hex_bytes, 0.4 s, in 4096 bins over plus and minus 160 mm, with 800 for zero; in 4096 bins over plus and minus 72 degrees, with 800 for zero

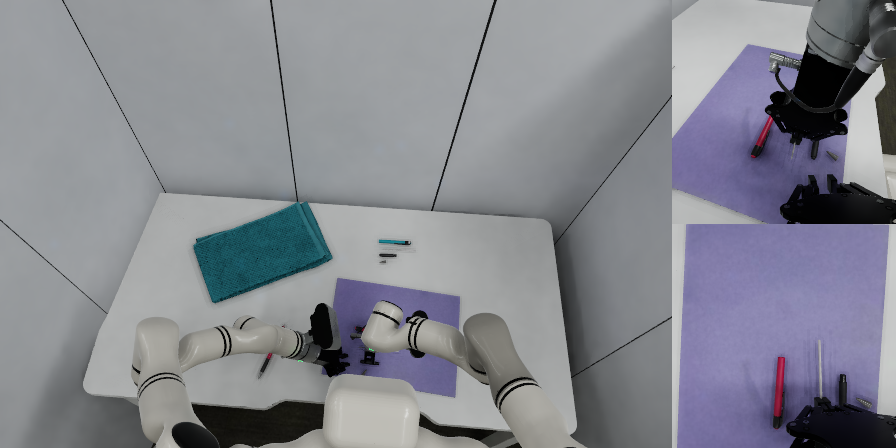R 72 1287 364, -3 99 12, -10 12 -99, 3. L 12 1275 331, 56 83 7, 17 -4 -98, 17. Camera 1316, 0 87 48, 100 1 0

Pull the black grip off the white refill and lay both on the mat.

76681288C8117EF800FFF70A7E877484E7D875FC04
